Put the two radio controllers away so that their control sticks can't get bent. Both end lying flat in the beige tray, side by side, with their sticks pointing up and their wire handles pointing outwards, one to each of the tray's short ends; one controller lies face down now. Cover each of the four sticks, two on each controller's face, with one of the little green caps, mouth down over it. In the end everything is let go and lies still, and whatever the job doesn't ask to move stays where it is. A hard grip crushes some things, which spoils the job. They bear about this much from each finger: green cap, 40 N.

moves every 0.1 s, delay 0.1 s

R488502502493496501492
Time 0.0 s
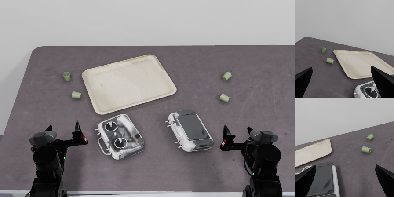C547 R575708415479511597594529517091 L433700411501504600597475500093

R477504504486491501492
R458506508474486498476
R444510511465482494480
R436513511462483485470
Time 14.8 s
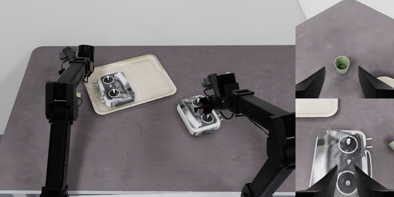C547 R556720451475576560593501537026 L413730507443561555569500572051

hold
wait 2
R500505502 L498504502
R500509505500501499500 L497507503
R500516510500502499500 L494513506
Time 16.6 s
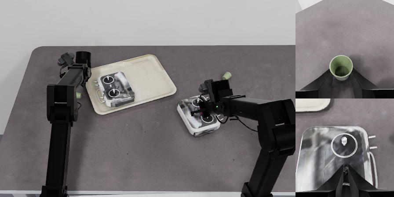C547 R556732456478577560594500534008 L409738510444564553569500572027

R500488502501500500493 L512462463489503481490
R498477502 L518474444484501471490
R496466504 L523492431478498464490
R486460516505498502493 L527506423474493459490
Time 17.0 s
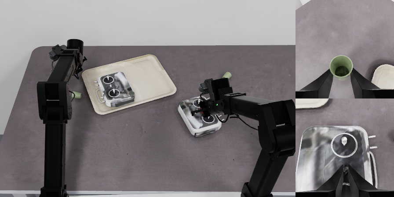C547 R557730455481580557595499533008 L414728494468585542569490571027

R477460526507497503493 L528507421472489458490
R468473532507497504493 L528509422472483458490
R465485533506497503493 L529511423472479458490
R464490535505498503493 L529513426473475459490
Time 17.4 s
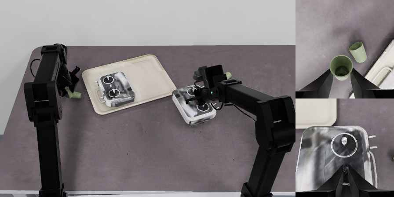C547 R546723465478578558593499536008 L425734461522598504542487590027

R464487537507498503493 L528511431473473461490
R464484538508499504493 L520513452481479473490
R463484538508499504493 L514516470487485483490
R463485538507500504493 L508513488495492492490
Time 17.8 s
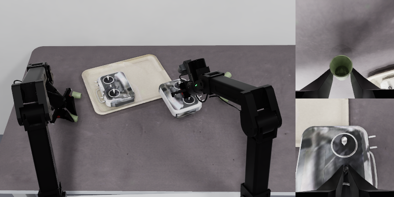C547 R533724477476576560592499538008 L431741445551586492517499599027

R464485536507500504493 L505509497498497497490
R464485536507500504493 L501504499499499499516
R464485536507500504493 L501502497499499500516
R464485536507500504493 L501500496498499500511
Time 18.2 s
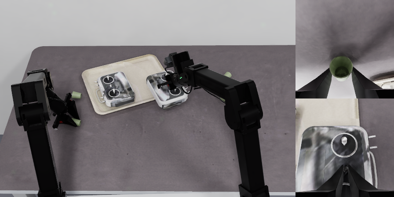C547 R520724490475574563592498539008 L431744445553585493515499599040

R465485535506501504493 L500497497
R468486532506501504493 L500497497499500507500
R472486528506501504493 L500498496499500513500
R480486521505501504493 L499499498502500526500
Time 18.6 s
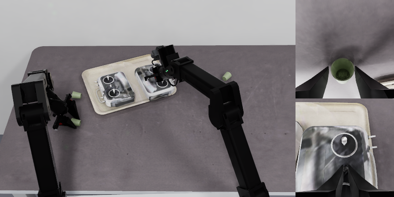C547 R509724499474572564592499538008 L431743444543590493516500599041

R486486516505501504493 L499500500505499535500
R492484511505501503493 L496499501506498541500
R495484509505501503493 L494499502507497542500
R496483507505501503493 L492499501507497543500
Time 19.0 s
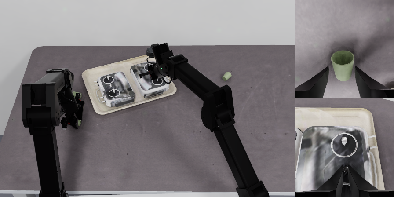C547 R508725501475572564593499538008 L432744444495600501517500599041

R495483507505500503493 L492497501507497543500
R496483507506500503493 L492496501507497543500
R496484507506500503493 L491496501508497543500
R496485506505500503493 L491497499506497534500
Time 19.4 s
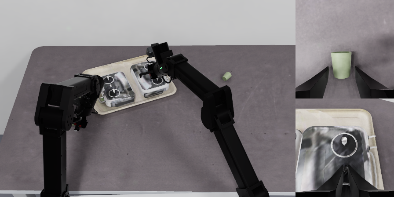C547 R507724502474571565593499537008 L432744445450586508517501599041

R497488503503500502493 L492495498505498525500
R498490502 L493494498503498513500
R499493501 L496495499501499506500
R500497500 L497496498
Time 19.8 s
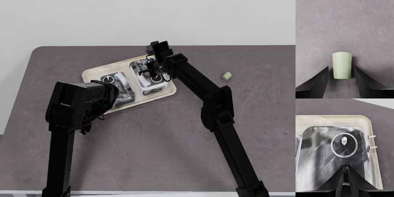C547 R507721503473569567593500537008 L430743445434574511515499599041

L497496498
L497496498
L497497499
L498497499
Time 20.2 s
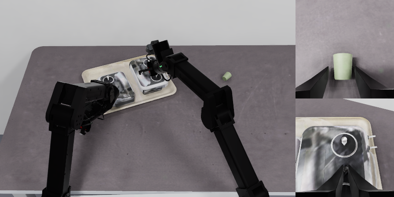C547 R507721503473569568593500537008 L430743445433574510515500599041

L499498499
hold
hold
hold
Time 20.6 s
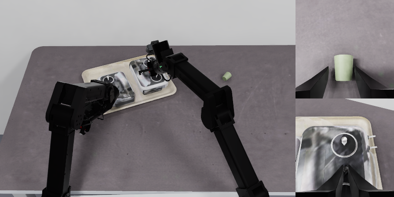C547 R507721503473569567593500537008 L430743445433573510515500599041

hold
R498503501 L499500502501501500478
R496506502 L499499503501502500478
R493512503 L499500503500502500487
R490517504 L499500501499501500493
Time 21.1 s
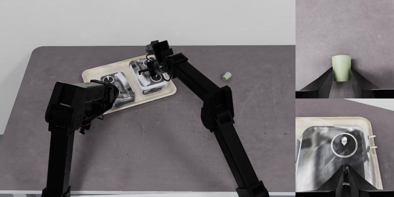C547 R505722504473568568593500537008 L429742445433573511516499599026

R491521504 L499494501500501500493
R493520503 L500488501500501500493
R496516503 L502476503501499498490
R498513503 L503468505501497495490
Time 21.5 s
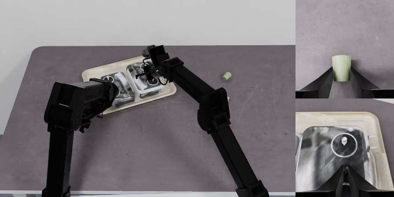C547 R503728504472569567593501538008 L430736447434574512515497599026

R499512503 L509473515504491484490
R500513501 L514483523507486475490
R500511500499501499519 L518492528509484470490
R500510500498501499519 L521496529509484468490
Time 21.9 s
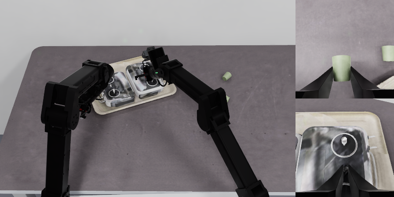C547 R502727506471566570593501537019 L434727457456589512495484599026

R502511499497500498513 L523496531509484466490
R504521494494500496500 L524496533510485466490
R507520487492500495500 L525495534510486465490
R509512482492500495500 L527494538510488465490
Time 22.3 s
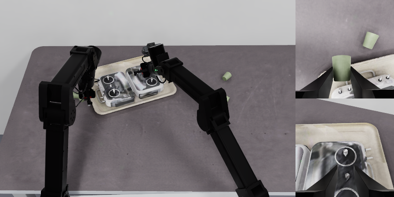C547 R502726505471566569593502537026 L442724469494598519468480592026

R519494478490505501500 L527492541511490464490
R528478476489510507500 L527491541511491463490
R544491476481520516506 L528489543511494462490
R560512479473530523506 L528488545511496462490
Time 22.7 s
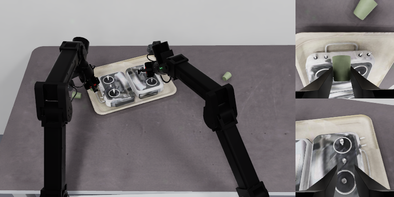C547 R513717498471570565596521520030 L450721484533588534449487585026

R566526479468536525507 L527488542510499464490
R563526477468537525500 L526487539510502466490
R557520476470538525506 L521488529508503475490
R554517476471539525500 L515491521506504482490
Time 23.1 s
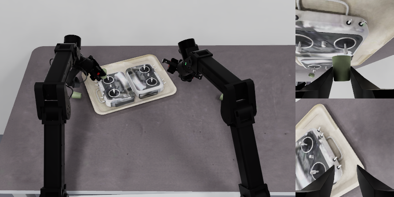C547 R537722493474581552579549463037 L457718497561568541446498584026

R554518476471540524505 L510494511503503490490
R555518476471541523500 L505497505502502494490
R554517476472542522505 L503499502501501497490
R552517475472542522500 L503499502501501498490
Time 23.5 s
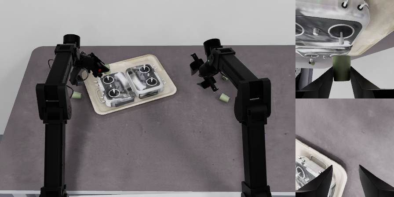C547 R556724488472586543537550422043 L458717499565564542446499584026

R550516474472542522506 L503499501
R550516474472542522500 L503500501
R548515474472542522505 L502500501
R546514475473542521500 L502501501
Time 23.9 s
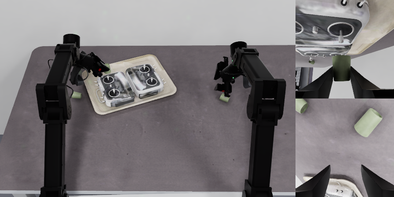C547 R578727482467588534470525408050 L459717499566563542447499585026

R533514478477533517500
R521513481481524513500
R507510485487512508500
R499509487491504504500
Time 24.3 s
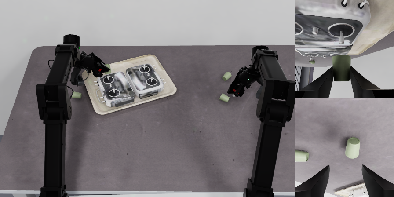C547 R588728480465588532444507418051 L459717499566563542447500585026

R497509489493500502500
R497509489493500501500
R497509489493500501500
R498509489493500501500
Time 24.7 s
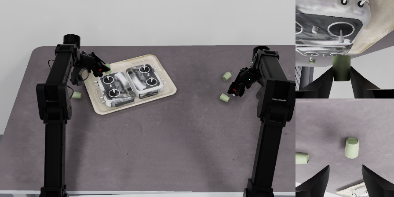C547 R587728479464588531443506418051 L459717499566563542447500585026

R499507491495500501500
R499504495497500501500
R500502498
R500502498
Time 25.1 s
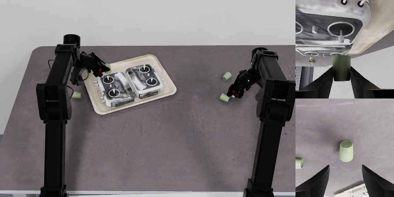C547 R586730477463589527443502418051 L459717499566563542447500585026

hold
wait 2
R499504501 L499504500
R499508501 L499508500
R496516502 L499514500501500500490
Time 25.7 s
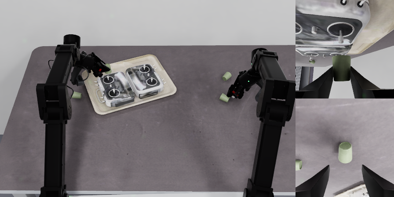C547 R586731477463589526443501418051 L459718499566563542447500585026

R494522504 L499517500
R495523505 L499515501
R495521505 L499511501
R496517505501500499496 L499508501
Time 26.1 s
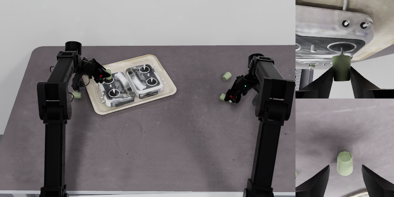C547 R584740478463589526444500417050 L459727499566563542447500585026

R497514504 L499507501
R498507503500500500470 L499503501501500501516
R500504501500500500472 L499501500501500501516
R500501501500500500485 L499500500500500500511
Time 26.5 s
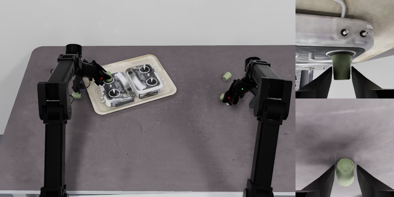C547 R583742479462589526444500417026 L459728499566562542447499585039

R500500501500500499493
R500489501500500499493 L497494498
R500478501500500499493 L494490496
R487469505507489494490 L489480493500500501500
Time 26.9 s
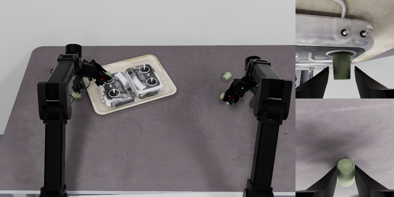C547 R583738479463589526445502417026 L458727499566563541447500585041

R474464510514478489504 L485470491501500502500
R459472517522467483500 L481475488500499513500
R453483520526462480500 L478486485498498523500
R453490523528460478500 L478502484495499532500
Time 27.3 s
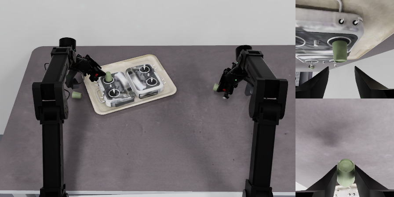C547 R567729485467588535486532406026 L450719495552574543446490583041

R453489525529460477500 L478510484494500536500
R453487527531461476490 L479515484493502538500
R452487528532462475490 L478517484493504539500
R450487528533463474504 L477516484492506539500
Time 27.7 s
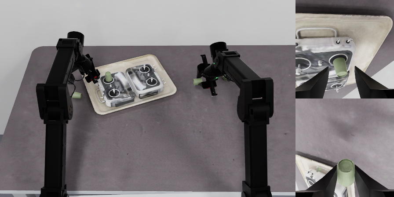C547 R547726493469581551542559431026 L445722490515592536458473587041

R449488529533464473500 L475513485492506539500
R447486530534466472500 L475512485491508538500
R445484532536468471500 L476511486491509538500
R443481533538470470500 L476510486491509538500
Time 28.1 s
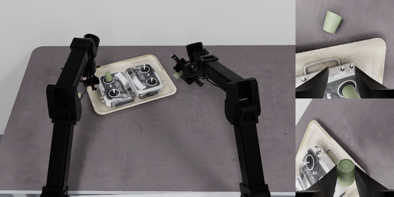C547 R526723503468567567582555484026 L438727486475593528481467593041

R441480533539472469500 L476509487491509538500
R441480532538476468500 L478507489492509536500
R441480532538479468500 L479505491492509533500
R455483525531485475490 L483501494495506525500
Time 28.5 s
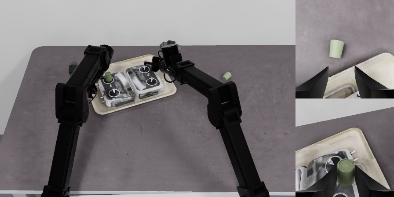C547 R505719513466548581594522526026 L433731482445580524503474596041

R469487518523490481504 L487497496497504518500
R487489512513496490500 L491496498498502510500
R499491507507500496490 L495494499499501506500
R501494503504501500490 L496495499499501503500
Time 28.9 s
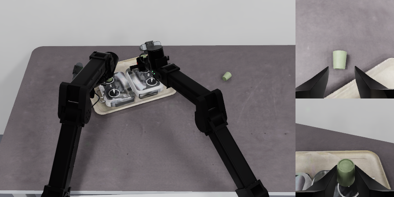C547 R496717516465540585593500538026 L430731481436573524509476597041

R500495503503501501504 L496497499499500503500
R500494503 L497497498
R500492503 L497497498
R500495502 L497498498
